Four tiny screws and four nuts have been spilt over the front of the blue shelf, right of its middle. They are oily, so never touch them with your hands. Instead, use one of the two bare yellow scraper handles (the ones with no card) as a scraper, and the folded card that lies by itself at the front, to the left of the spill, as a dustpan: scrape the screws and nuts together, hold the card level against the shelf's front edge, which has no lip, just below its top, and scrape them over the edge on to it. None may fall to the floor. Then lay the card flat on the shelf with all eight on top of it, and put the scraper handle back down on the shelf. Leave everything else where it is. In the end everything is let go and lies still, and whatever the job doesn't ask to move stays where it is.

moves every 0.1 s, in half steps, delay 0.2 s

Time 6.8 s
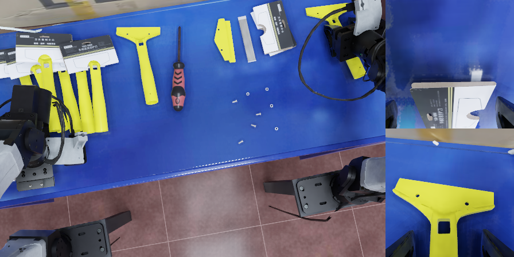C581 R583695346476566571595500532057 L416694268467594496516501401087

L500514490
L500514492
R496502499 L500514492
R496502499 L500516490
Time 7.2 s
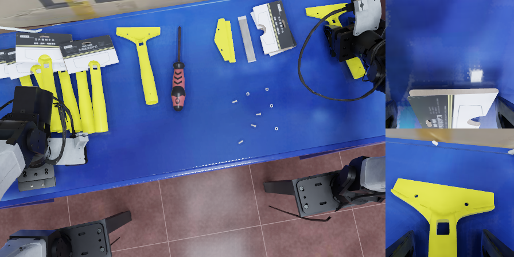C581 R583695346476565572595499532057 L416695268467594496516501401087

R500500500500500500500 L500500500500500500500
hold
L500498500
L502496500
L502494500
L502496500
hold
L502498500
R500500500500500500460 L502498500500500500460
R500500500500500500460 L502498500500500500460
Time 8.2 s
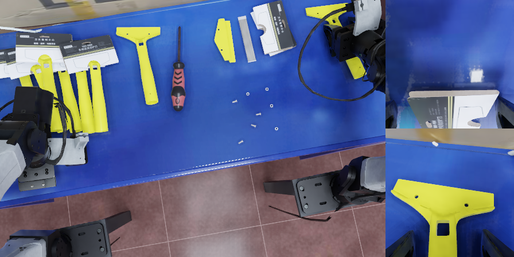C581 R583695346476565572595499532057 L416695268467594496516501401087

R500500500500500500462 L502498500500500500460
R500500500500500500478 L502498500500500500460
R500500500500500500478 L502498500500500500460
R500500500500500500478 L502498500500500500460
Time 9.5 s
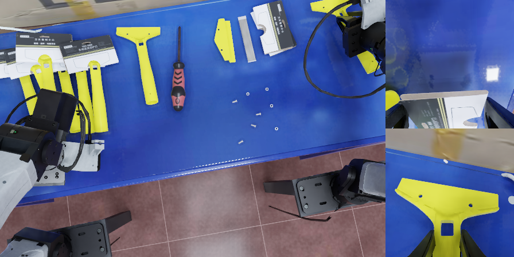C581 R582684344473568569590493542023 L428688268467594506497505400067

R473488415471434468490 L617498436493542504490
R471484417471432468490 L618498440493540504490
R469484416471432466490 L621494449495542503490
R467484418472432464490 L624494454498542501490
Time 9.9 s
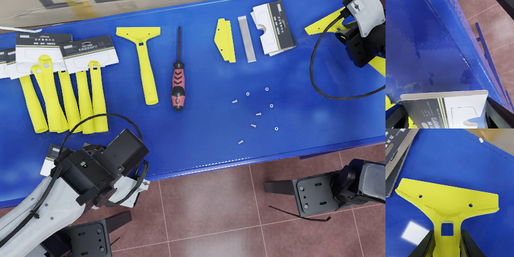C581 R580682333468582548571488569023 L452688259469594516460502408067

R468486418470432462490 L624494454498544501490
R471486417470434462490 L624496454498546501490
R472484419470434462490 L626496457497548503490
R473488417468436461490 L628496457497550503490
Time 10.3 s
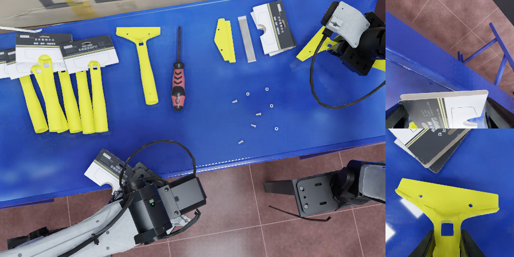C581 R574681326469590530545487588023 L472688253474594523438502422067

R473490417467438459490 L629496459497554503490
R473494417467438459490 L627496459499558504490
R475492418467440459490 L627496461499560506490
R478492421467442459490 L624498464501560506490
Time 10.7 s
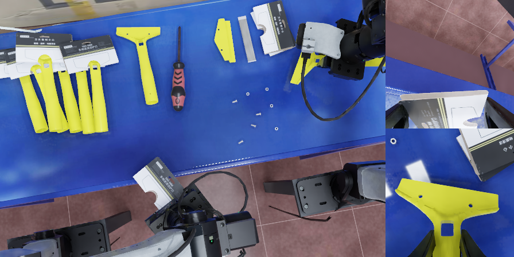C581 R566679317478597511512492599023 L495688245482594529419503442067

R480490423469444459490 L621500468502560509490
R487496433474456465490 L595508480502552509490
R497500444478466470490 L573516489502542511490
R508508461485480478490 L540528504502528511490
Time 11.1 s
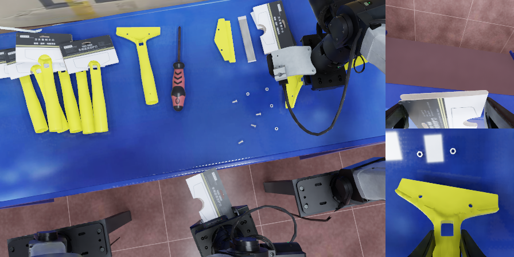C581 R558680308494600494480504598023 L517688238493594532405504468067

R512512474488490483490 L528536511502518509490
R513516479491494487490 L519540517502510507490
R513522481492496490490 L520540517503506505490
R513520481492498492490 L519530517
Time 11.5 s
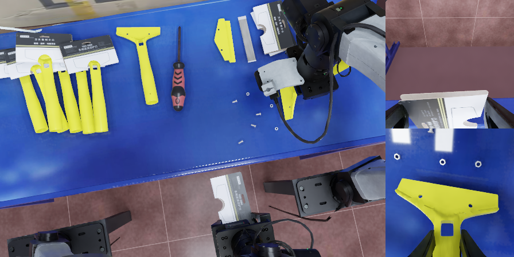C581 R557682304503599490471511595023 L525693237494594533402500481067

R511514482494498492490 L516522518
R510506484494498492490 L510510517
R510502484494498492490 L507504514
R513500482494498492490 L505502514
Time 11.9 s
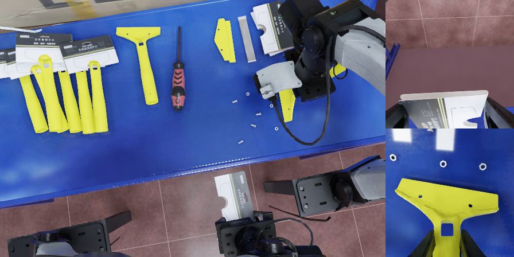C581 R557685304503599489470511595023 L527698238494594534402500483067

R513500482492498492490 L503502511
R513500481492498492490 L502504511
R513498481492498492490 L501504513
R513498481492498492490 L499504512
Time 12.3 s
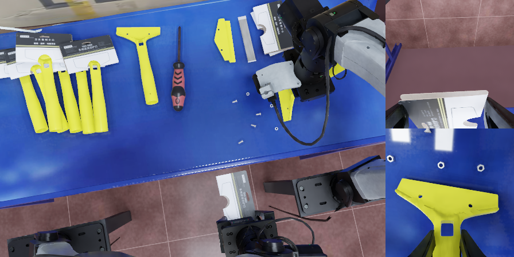C581 R556685304503599490470511595023 L528697238495594534402501483067

R515498481492498492490 L499504512
R513498481492498492490 L499504512
R513498481492498492490 L499504512
R513498481492498492490 L499504512
R515498481492498492490 L498504510
R515498481492498492490 L497502505
R513498481492498492490
R513498481492498492490
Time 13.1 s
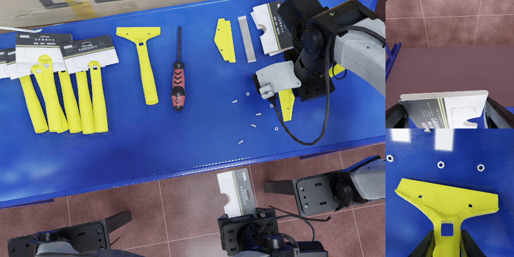C581 R556685304503599490470510595023 L528698239494594534402500483067

R513498481492498492490
R513498481492500492490
R513498481492500492490
R513498481492500492490
R511498480491500494490
R511498480491498494490
R511498482491500494490
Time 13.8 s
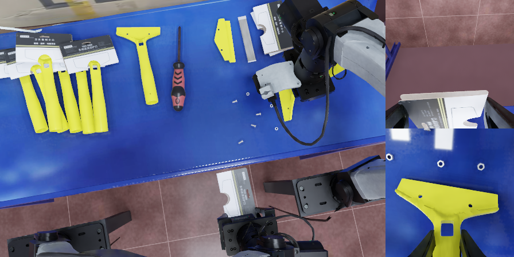C581 R557685304504599490470511595023 L528698239493594534401499483067

R510500484493500494490
R510498486493500494490
R507498487495500495490
R507498487495500495490
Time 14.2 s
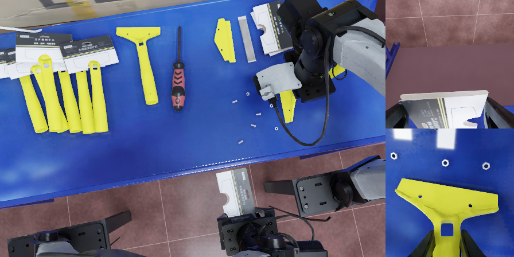C581 R557685303505599489470512594023 L528698239493594534401499483067

R505498487495500495490
R506498485495500495490
R502500484495500495490
R500500482495500495490
R498500481495502495490
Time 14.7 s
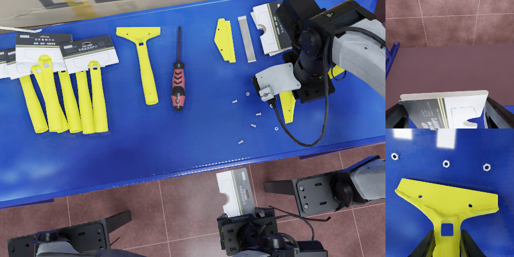C581 R557685303506599489469512594023 L528698239493594534401499483067

R496500481495502495490
R498500483495502495490
R502500484495502495490
R505500487495502495490
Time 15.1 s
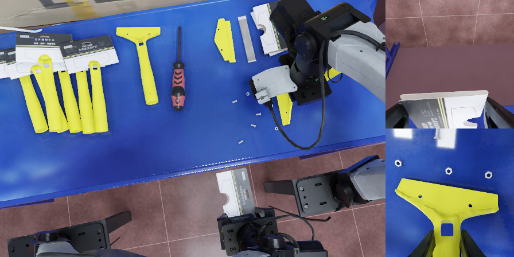C581 R555685302506599489468512594023 L528698239493594534401499483067

R507500487495502495490
R507500489495502495490
R507500489495502495490
R509500490495502495490
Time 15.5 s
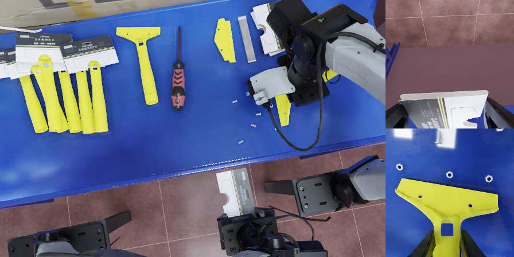C581 R554685301506599489468512594023 L528698239493594534401499483067

R509498490495502495490
R509498490495502495490
R509498490495502495490
R507498489495502495490
R507498489495502497490
R506498491
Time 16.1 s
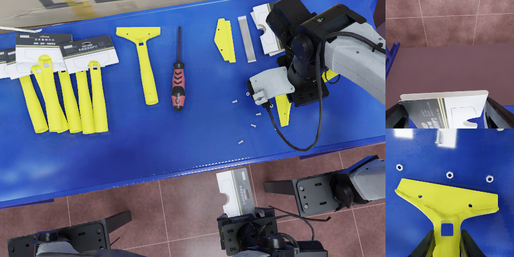C581 R554685301507599489469513594023 L528698239493594534401499483067

R506498493
R506498493
R506498493
R506498493
R504498493
R503498495
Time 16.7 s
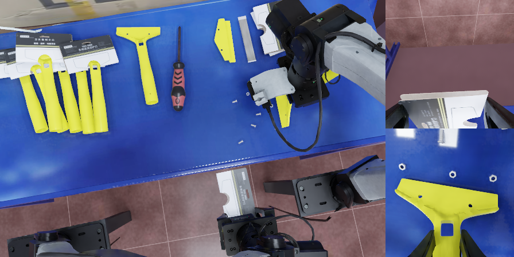C581 R555685300508599488469514594023 L528698239493594534401499483067

hold
hold
hold
hold
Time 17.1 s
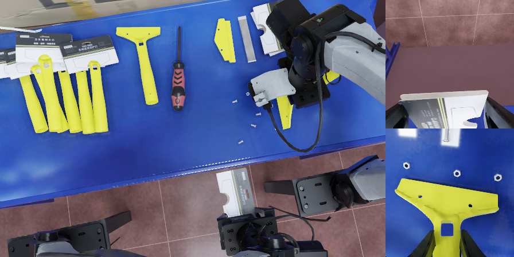C581 R555685300508599486469515594023 L528698239493594534401499483067

R500500500
R500504502
R498510501
R498516501
R496520501
R493520504
R490518506
R488516505
R483516504
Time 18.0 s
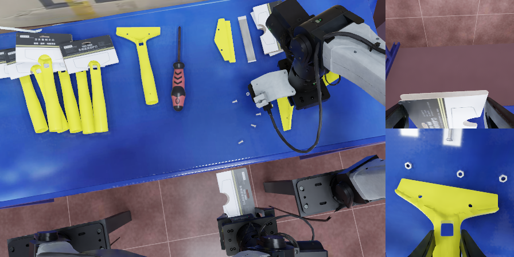C581 R556686299509599485470517594023 L528698239493594534401499483067

R479514503
R465510502
R451508498
R435506497
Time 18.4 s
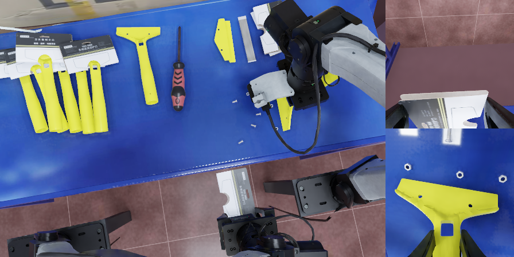C581 R555686299510599486471516594023 L528698239493594534401499483067

R427500495501500506490
R423500494501502506490
R425502494500504508490
R441506498500504508490
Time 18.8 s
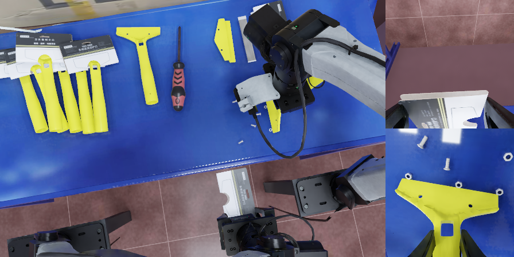C581 R548686298512598487468516593023 L528698239493594534401499483067

R449510500500506508490
R452504501500504508490
R451502500500502508490
R455506499500502508490
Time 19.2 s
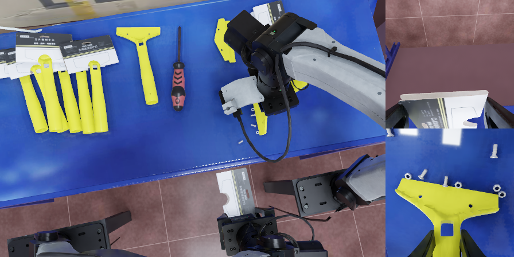C581 R541686297512598487469516594023 L528698239493594534401499483067

R459508500500502508490
R461504501500502508490
R459504500500500508490
R463504501500500508490
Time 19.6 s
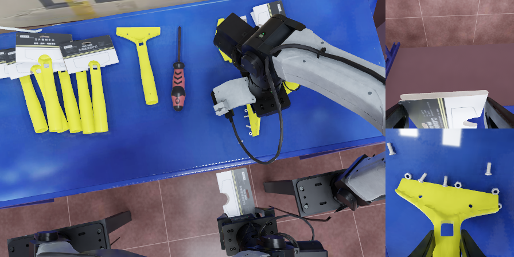C581 R538686296512598487470516594023 L528698239493594534401499483067

R465504502500500508490
R467504502500502508490
R470504503500500508490
R472504504500500508490
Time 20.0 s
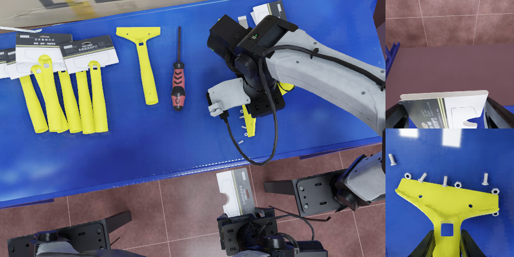C581 R536686296512598486470517594023 L528698239493594534401499483067

R477502503500500508490
R476502505500500508490
R500500500500500500490
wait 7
R502498500
R506496501501500502490
R512490503501500504490
R517484504501498506490
R526478511501498506490
R529472515502498507490
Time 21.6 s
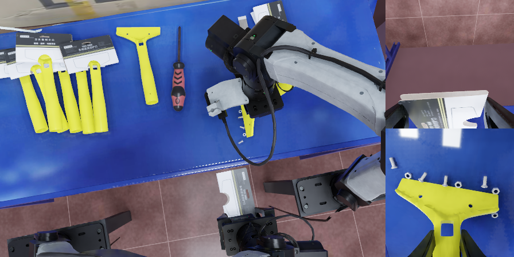C581 R535686296512598486471517594023 L528698239493594534401499483067

R534478521501496506490
R539484524501494504490
R539494524501494502490
R536498521501494502490
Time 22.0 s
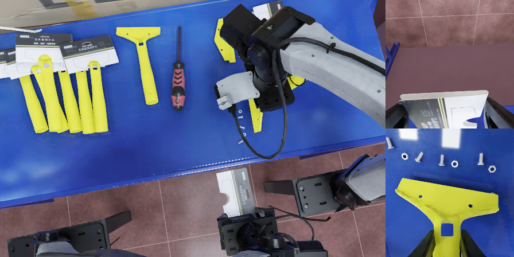C581 R540683298510599486472516595023 L528698239493594534401499483067

R523504514503492503490
R514506512505494503490
R504510509505494503490
R499510512507496504490
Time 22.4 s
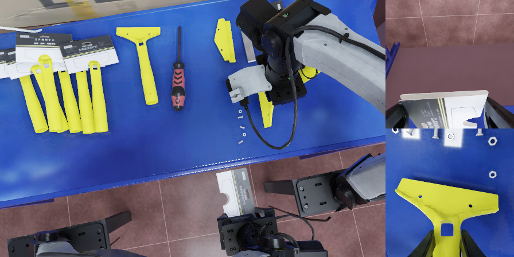C581 R545684300510598484472518594023 L528698239493594534401499483067

R493508513507496504490
R489508512507496504490
R481504510505496503490
R476504506505498503490
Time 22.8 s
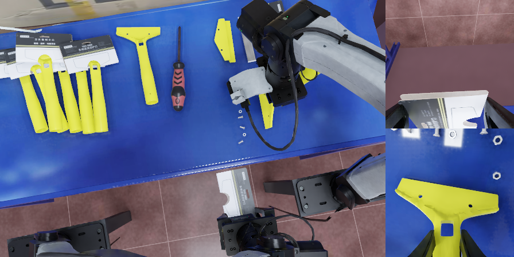C581 R545686300510598484471518594023 L528698239493594534401499483067

R467504502
R458504502
R452504503
R450504504
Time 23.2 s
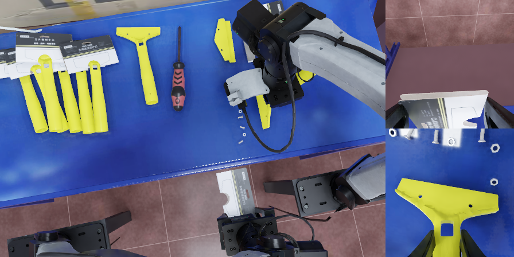C581 R543686300511598486469517594023 L528698239493594534401499483067

R448504502
R446504501501502506490
R451504500501502506490
R454504501501502506490
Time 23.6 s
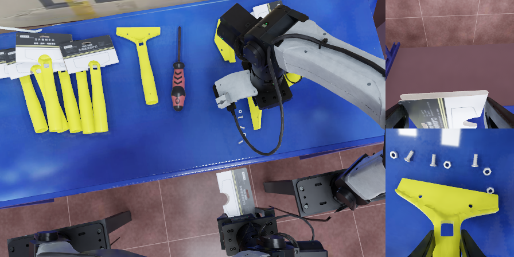C581 R538686299512598487469516594023 L528698239493594534401499483067

R471502501501502506490
R485500504501502506490
R504492509500508508490
R518484511500514510490
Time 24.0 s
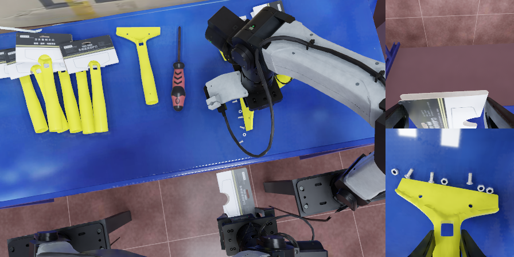C581 R535686299512598487469516594023 L528698239493594534401499483067

R528472511501532513490
R534460512503546515490
R520460509503558513490
R509470506502566511490
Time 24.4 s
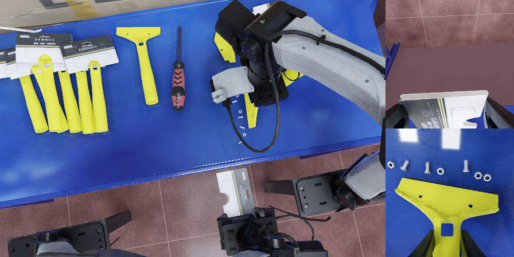C581 R538685301508599486477516596023 L528698239493594534401499483067

R495484503500572508490
R486490505499578506490
R482490508501582506490
R476490515504584507490
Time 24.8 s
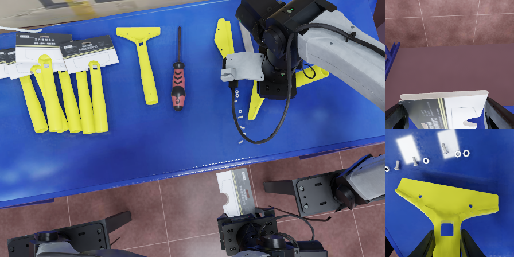C581 R540681302501599485507515599023 L528698239493594534401499483067

R471490520506586508490
R468490521506586508490
R465490524506586508490
R465490524508586508490
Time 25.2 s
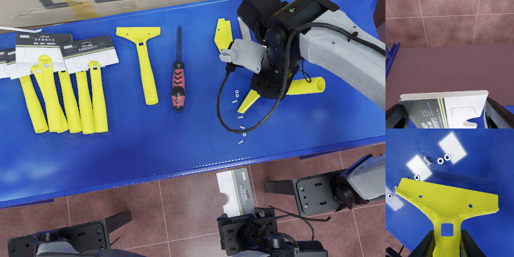C581 R538681303496599486549514586023 L528698239493594534401499483067

R463492526506580508490
R462494528506576508490
R463502526502564507490
R463508526499554504490
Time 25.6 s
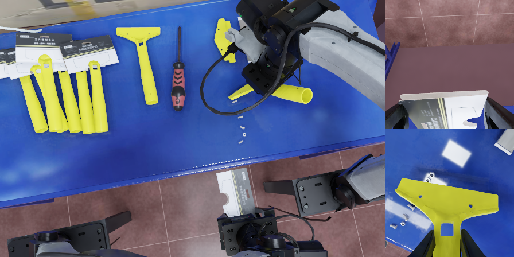C581 R536681305492599489578513561023 L528698239493594534401499483067

R465516526495546503490
R464516528493540502490
R465508526499530506490
R469502525500524508490
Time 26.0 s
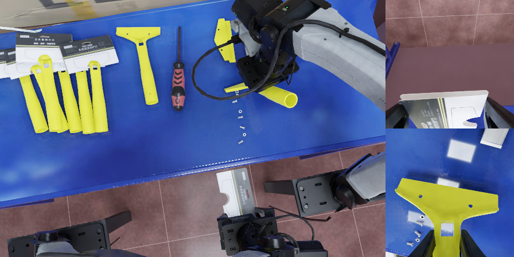C581 R533684306493599485591513539023 L528698239493594534401499483067

R474496522504514509490
R476496523504510507490
R480496522506506508490
R482496522507504506490
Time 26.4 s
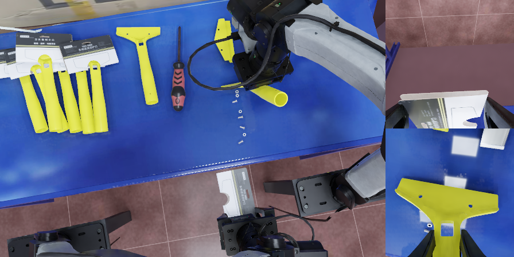C581 R532685306491598483594514531023 L528698239493594534401499483067

R483496520507502506490
R483496520507502506490
R483496520507502506490
R485496521507502506490
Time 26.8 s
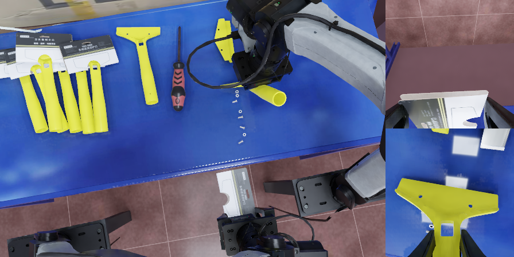C581 R531685307491598483595514529023 L528698239493594534401499483067

R485496521507500506490
R485496521507500506490
R485496519507500506490
R485496519507500506490
R485496519507500506490
R485496519507500506490
R485496519507500506490
R485496519507500506490
R486496517507500506490
R488496514507500506490
R494498509
R497498505
R497498503
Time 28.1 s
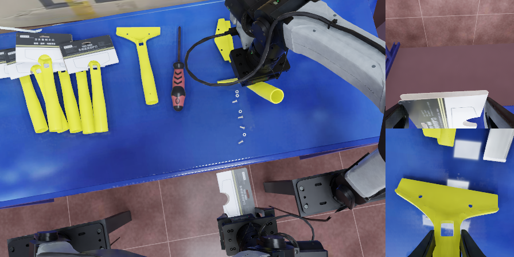C581 R530685309489598486594515530023 L528698239493594534401499483067

hold
hold
hold
hold
